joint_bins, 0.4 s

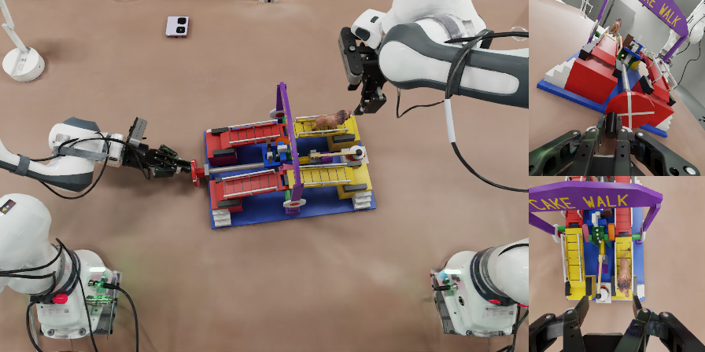R joints 18 -9 16 -131 15 125 -71, 393 -198 265, -7 18 -98, 99 14 -4, 66. L joints 60 54 -59 -152 -57 154 128, 304 255 41, -11 -93 -36, -85 -10 52, 17. Camera -94 15 1027, 35 1 -94, 1 -100 -1

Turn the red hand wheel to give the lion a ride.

128 128 128 128 128 128 128 196 135 125 121 123 127 128 125 0
